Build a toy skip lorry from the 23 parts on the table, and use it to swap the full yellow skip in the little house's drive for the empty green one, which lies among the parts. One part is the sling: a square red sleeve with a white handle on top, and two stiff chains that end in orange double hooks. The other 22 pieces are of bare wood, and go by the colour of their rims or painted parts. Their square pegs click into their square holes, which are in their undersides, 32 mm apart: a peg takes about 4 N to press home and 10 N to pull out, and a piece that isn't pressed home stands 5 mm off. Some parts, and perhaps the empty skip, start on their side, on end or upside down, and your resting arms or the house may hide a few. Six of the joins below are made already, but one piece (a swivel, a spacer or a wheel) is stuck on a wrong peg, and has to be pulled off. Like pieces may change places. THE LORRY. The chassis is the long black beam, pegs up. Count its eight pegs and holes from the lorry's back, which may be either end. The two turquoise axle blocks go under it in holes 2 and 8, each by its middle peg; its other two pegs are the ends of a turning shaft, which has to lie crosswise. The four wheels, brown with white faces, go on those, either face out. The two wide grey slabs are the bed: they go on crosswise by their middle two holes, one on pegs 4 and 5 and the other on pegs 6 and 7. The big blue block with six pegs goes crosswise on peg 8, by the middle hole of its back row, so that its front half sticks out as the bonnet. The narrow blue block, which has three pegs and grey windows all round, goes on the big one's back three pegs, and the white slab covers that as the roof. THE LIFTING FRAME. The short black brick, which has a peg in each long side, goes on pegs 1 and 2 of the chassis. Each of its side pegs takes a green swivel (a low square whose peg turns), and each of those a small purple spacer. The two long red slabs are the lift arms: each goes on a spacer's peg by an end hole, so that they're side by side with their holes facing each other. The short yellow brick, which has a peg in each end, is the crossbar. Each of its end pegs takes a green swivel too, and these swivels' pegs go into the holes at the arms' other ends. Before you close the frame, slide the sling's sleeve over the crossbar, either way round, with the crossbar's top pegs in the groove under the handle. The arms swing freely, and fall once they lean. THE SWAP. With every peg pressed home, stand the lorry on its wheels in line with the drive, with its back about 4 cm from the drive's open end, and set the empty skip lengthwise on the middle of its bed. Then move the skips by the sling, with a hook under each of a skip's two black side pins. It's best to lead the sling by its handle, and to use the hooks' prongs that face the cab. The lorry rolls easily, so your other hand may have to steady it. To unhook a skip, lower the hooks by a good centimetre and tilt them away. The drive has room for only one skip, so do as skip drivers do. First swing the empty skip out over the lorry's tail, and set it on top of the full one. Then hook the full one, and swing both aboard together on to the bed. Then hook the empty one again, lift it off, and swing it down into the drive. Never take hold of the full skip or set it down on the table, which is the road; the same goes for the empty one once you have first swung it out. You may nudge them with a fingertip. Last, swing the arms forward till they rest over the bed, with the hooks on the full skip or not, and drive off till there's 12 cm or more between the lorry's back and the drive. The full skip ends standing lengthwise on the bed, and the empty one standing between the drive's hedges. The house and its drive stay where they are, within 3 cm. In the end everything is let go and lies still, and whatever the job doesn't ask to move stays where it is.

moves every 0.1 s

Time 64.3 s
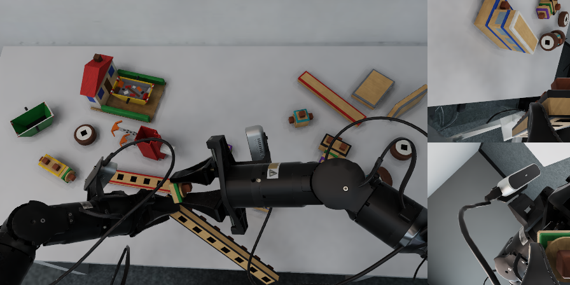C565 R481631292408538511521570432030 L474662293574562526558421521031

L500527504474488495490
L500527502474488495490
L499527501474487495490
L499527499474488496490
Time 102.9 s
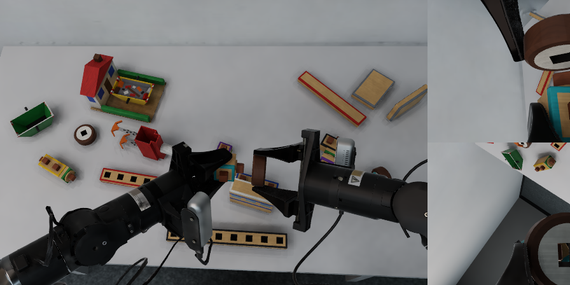C565 R510637301417541538492559420051 L500639305578530554495590457031

hold
hold
L503500500
L505500500
L507500501499501499490
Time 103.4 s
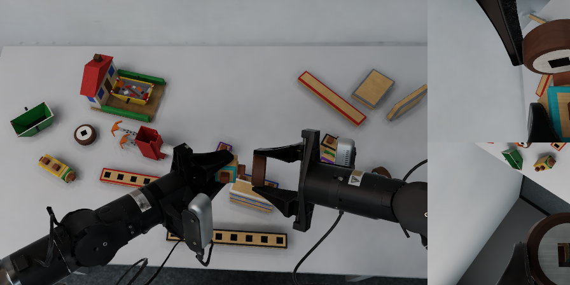C565 R510637301417541538492559420051 L500639304579530554495590457031

L508501502
L508499503
L507498503
L506497502
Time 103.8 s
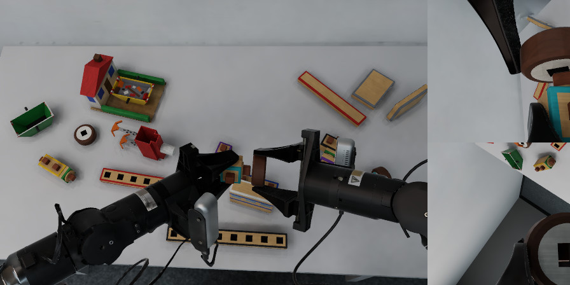C565 R510637301417541538492559420051 L502639304579530553495590456031

L505498502
L504498502
L503498502
L502497502
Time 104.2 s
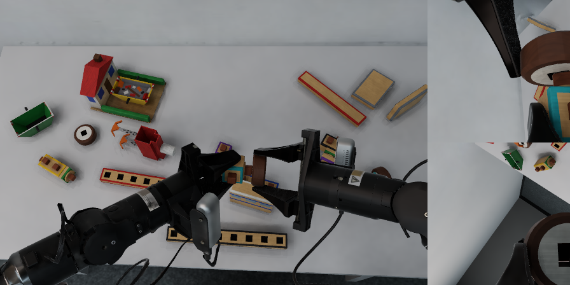C565 R510637301417541538492559420051 L503639304579530553495590456031

L502498502
L502498502
L502498501
L501498500
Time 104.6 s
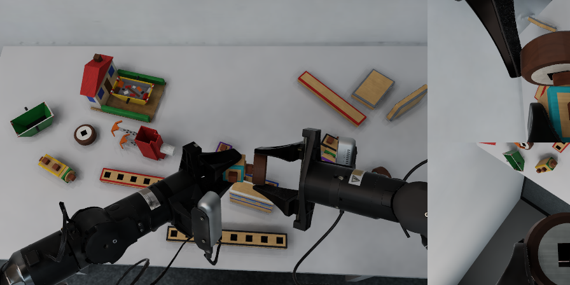C565 R510637302418541539492559420051 L503639305579530553495590456031

hold
R499500498
R499500498
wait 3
L499499500502500500490
L498500501504500499490
L499500501504500500490
L499502500
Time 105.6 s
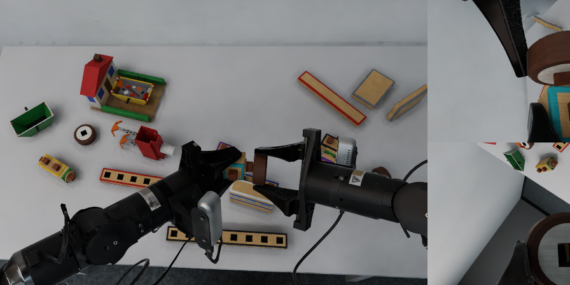C565 R510637302418541539492560420051 L503638305579528554496591458031

L498502499
L498503499
L498503499
L498503499
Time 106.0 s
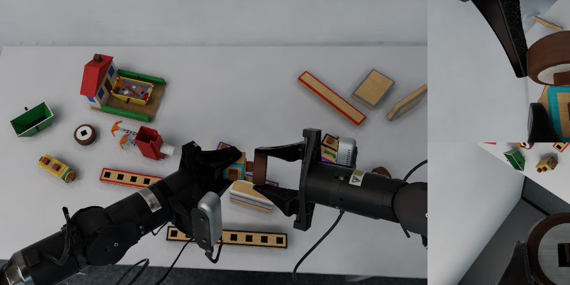C565 R510637302418541539492560420051 L503638305579528555496591459031

L498503499
L499503499
L499503499
L499503500
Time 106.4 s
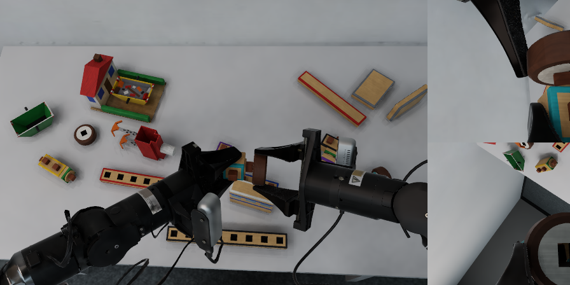C565 R510637302418541539492560420051 L503638305579527555496591460031

L499502500
hold
hold
hold
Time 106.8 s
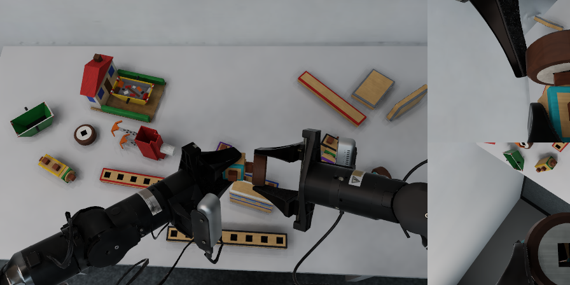C565 R510637301417541539492559420051 L503638305579527555496591460031

L496498502500499500490
L493496504500497500490
L494496503
L495497503
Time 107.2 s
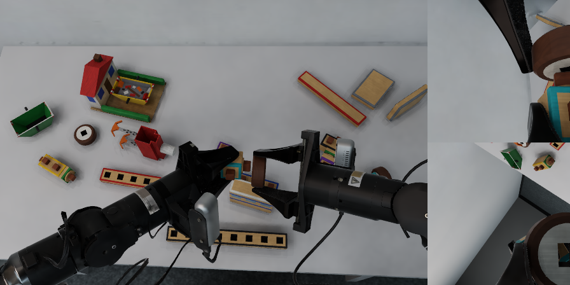C565 R510637301417541538493559420051 L502638305579527555496592460031

R501500502 L497500502493499501490
R501500502 L498502502486500501490
R501500502 L499500501488500501490
R500500502 L500498501493500500490
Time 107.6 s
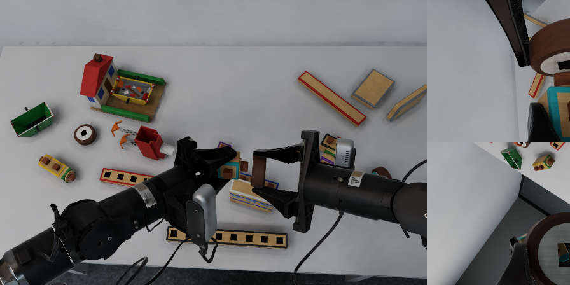C565 R510637301417541538493559419051 L501639305578534552495587451031

L501498502497499500490
L501498503
R501499502 L501497503
R501499502 L501498503
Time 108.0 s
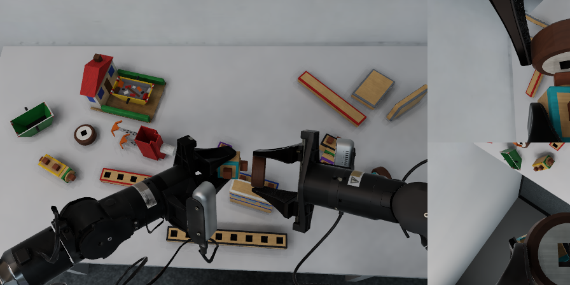C565 R510638301417542538493559419051 L501638305578535552495586450031

L501498502
hold
hold
hold
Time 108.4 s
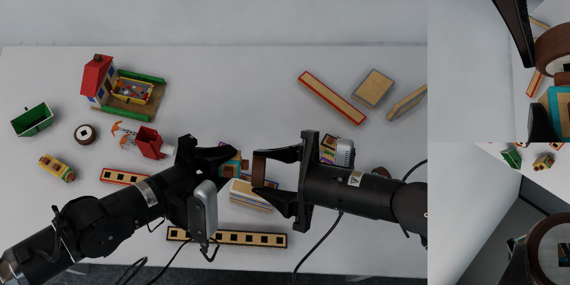C565 R510638301417542538493559419051 L501638306578535552495586450031

hold
L497500501
L494499502
L493498502501499500490
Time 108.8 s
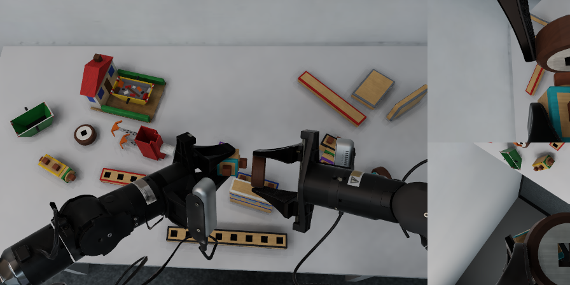C565 R510638301417542537493559419051 L500638307577536553494586449031

L495498500
L497497498
L498499497495500499490
L498501496490500499490
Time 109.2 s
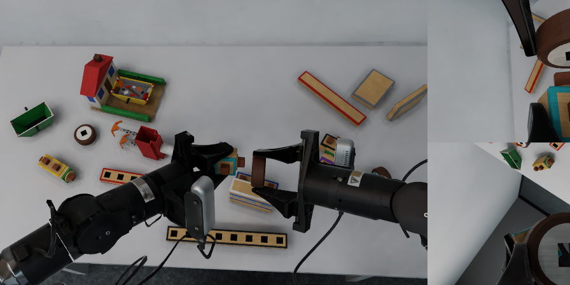C565 R510638301417542538493559419051 L500639307577537552494585448031

L498502495487500499490
L499503494485500499490
L500503495489500499490
L500502497494500499490
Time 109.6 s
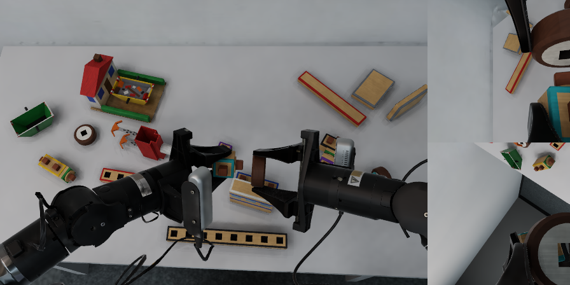C565 R510637301417541538493559420051 L499639306577544547494578437031

L501501498
hold
hold
L503500498499501500490
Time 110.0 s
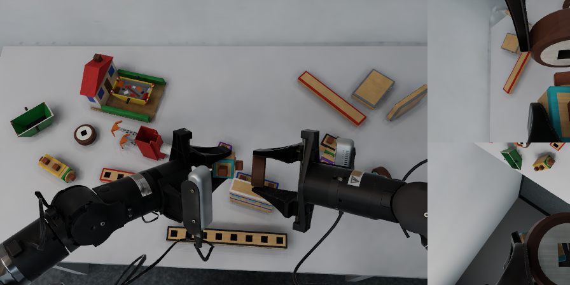C565 R510637301417541538493559420051 L499639305577544547495577436031

L506500497498501500490
L505500497
L506501496
L507501496499502500490
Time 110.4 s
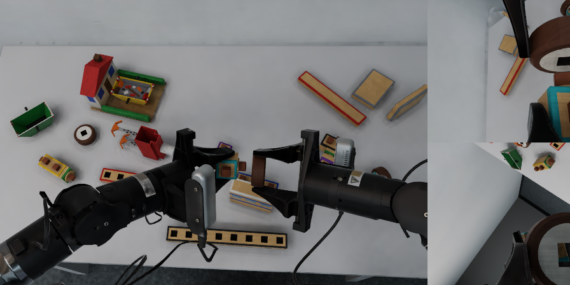C565 R510637301417541538493559420051 L501640305577545546495575434031

L506500497
L505499498
L505499498
L505499498
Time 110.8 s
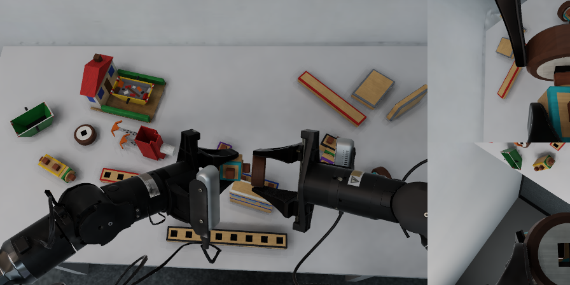C565 R510637301417541538493559420051 L502640304577546544494575434031

L505499499
L503498499
L502498500
L502497500
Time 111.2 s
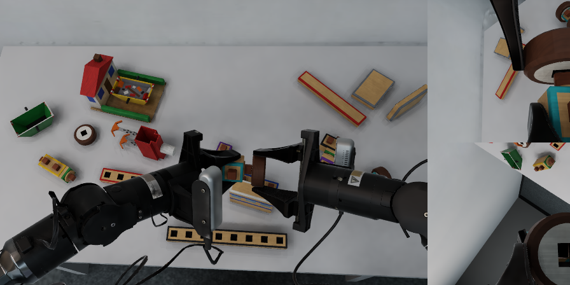C565 R510637301417541538493559420051 L503640304577546544494574433031

L502497500
L502497500
L502498500
L501498500
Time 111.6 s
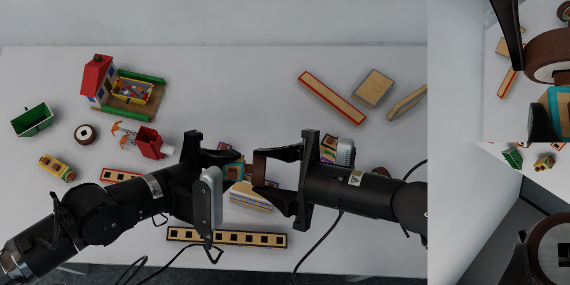C565 R510637301417541538493559420051 L503640304577546544494575434031

L501498499
hold
hold
hold
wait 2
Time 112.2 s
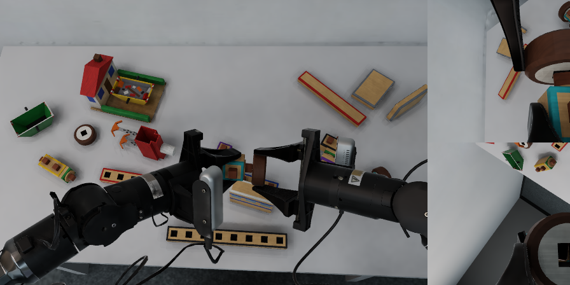C565 R510637301417541538492559420051 L503640304577545545494575434031

hold
hold
hold
hold
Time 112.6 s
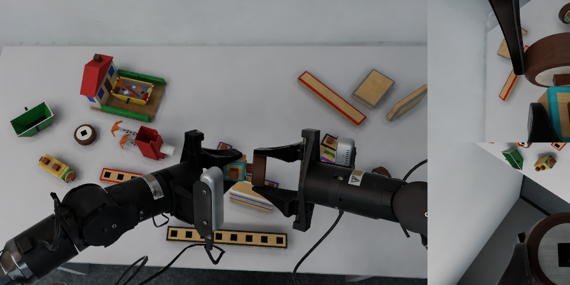C565 R510637301417541538492559420051 L503639304577545545494575435031

hold
L496501501
L494501502
L492501503
L493501502
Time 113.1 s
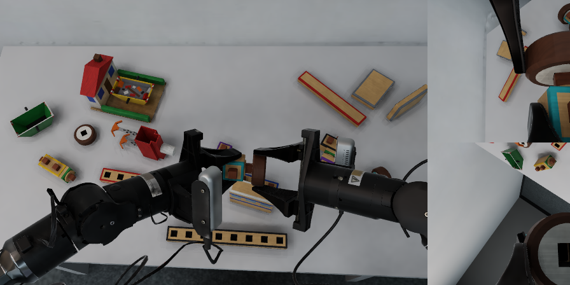C565 R510637301417541538492559420051 L503639304578545544494575435031

L494501501
L495501501504499500490
L495501501508499500490
L495501502512499500490
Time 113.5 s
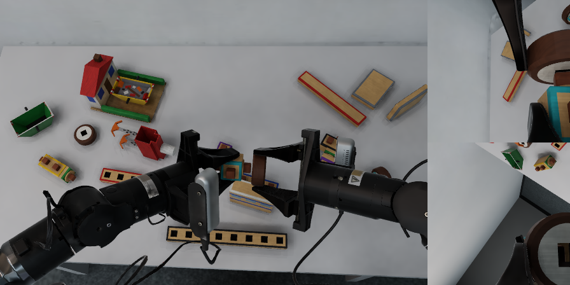C565 R510637301417541538492559420051 L502639304578542546495578438031

L496500501514499500490
L496501502510499500490
L496501502506499500490
L496501502
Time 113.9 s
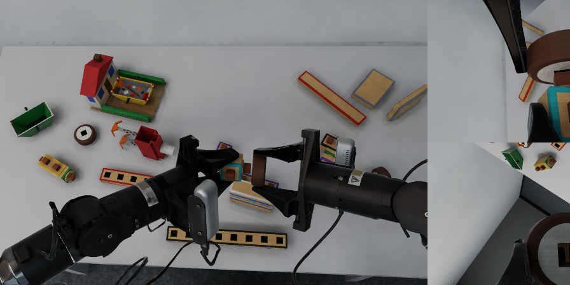C565 R510637301417541538492559420051 L502638304579537549495584446031

L497502502
L497502502
L497503501
L497502501
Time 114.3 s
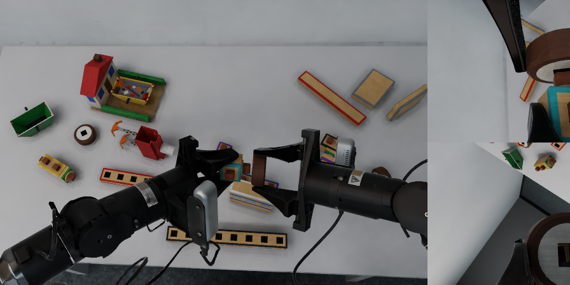C565 R510637301417541538492559420051 L502638304579536550495584446031

L497501501
L498501501
hold
hold
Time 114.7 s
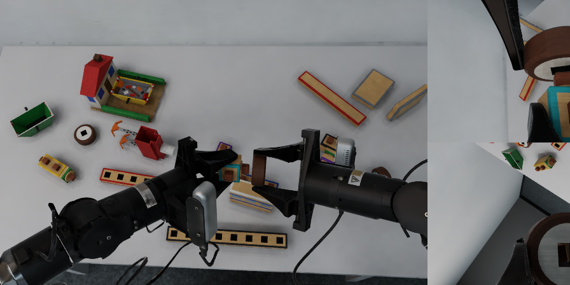C565 R510637301417541538492559420051 L502639304579536550495584446031

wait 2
L497499502
L494498503
L494499502
L497500499
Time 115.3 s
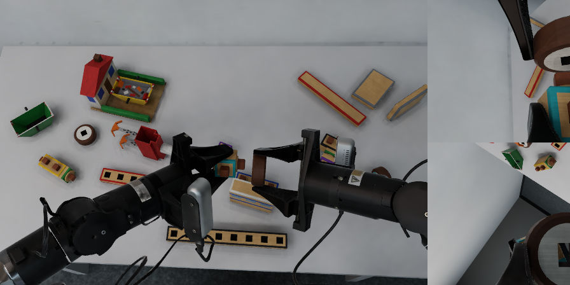C565 R510637301417541538492559420051 L500637306578535551496585448031

L499502497
L500504498493500501490
L501505499488500502490
L501504500485500502490
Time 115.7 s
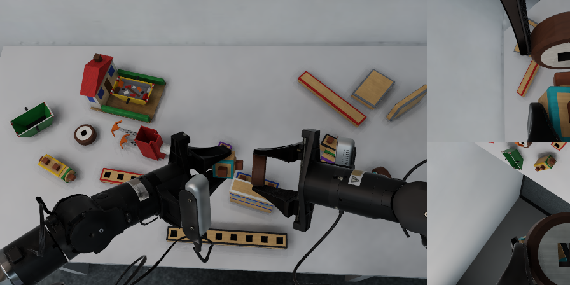C565 R510637301417541538492559420051 L499638305578539549496581442031

L502503501484501503490
L503504500489501502490
L503504499493501502490
L503503499497501501490
